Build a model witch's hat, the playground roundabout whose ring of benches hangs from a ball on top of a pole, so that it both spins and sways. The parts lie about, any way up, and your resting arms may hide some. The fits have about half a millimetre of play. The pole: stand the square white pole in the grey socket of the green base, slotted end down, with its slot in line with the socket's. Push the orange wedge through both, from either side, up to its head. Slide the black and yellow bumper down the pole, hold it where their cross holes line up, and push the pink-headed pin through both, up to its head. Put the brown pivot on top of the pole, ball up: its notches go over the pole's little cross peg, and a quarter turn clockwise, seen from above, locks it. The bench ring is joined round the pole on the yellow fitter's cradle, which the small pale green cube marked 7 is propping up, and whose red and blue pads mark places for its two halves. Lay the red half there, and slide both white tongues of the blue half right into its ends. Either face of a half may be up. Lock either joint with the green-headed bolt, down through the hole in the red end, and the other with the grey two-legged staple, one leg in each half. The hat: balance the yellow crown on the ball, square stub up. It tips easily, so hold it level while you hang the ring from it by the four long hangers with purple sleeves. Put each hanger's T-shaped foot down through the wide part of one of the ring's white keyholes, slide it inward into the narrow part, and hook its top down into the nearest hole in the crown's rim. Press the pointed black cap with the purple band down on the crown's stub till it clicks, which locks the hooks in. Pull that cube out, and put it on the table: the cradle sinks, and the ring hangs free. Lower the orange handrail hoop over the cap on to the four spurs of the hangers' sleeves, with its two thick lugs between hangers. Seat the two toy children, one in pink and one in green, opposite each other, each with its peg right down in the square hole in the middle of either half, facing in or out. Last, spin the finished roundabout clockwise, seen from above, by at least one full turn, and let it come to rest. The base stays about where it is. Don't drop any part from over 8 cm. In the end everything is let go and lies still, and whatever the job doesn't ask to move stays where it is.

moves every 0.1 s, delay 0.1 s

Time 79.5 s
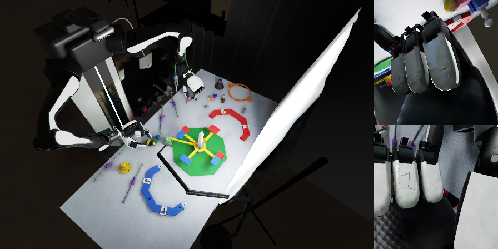C556 R444743390558577473458500409045 L506749471463577448582501443016

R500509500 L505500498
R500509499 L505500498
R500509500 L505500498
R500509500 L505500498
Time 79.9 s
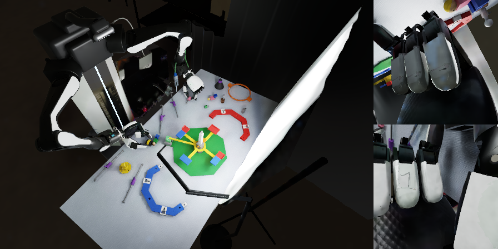C556 R444746390558577473458500409045 L506749471463577448582501443016

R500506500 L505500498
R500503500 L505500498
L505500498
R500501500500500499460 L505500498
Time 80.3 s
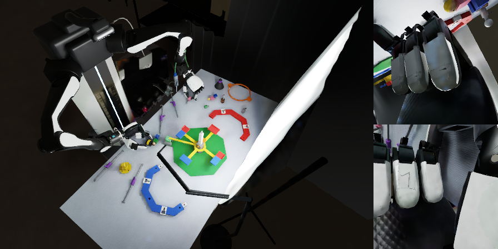C556 R444748390558577473458500409045 L506749471463577448582501443016

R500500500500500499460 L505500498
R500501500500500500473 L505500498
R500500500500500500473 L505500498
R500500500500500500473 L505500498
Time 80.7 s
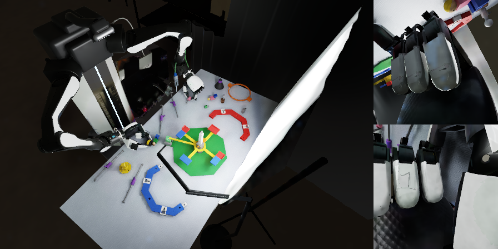C556 R444748390558577473457501409032 L506749471463577448582501443016

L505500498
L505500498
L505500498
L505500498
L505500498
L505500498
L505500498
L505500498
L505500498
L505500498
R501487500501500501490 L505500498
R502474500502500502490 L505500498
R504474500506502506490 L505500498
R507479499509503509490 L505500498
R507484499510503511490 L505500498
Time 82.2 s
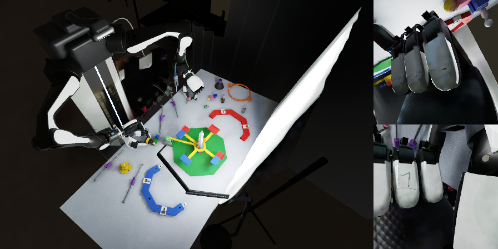C556 R444743391551584479456504410032 L506749471463577448582501443016

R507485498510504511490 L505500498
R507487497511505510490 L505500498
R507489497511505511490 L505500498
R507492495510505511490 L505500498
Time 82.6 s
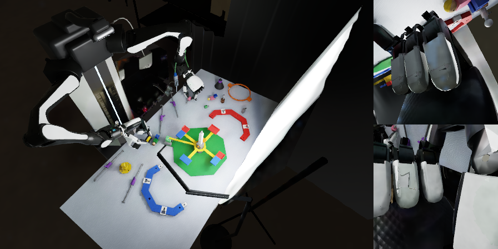C556 R445740392533594494449512415032 L506749471463577448582501443016

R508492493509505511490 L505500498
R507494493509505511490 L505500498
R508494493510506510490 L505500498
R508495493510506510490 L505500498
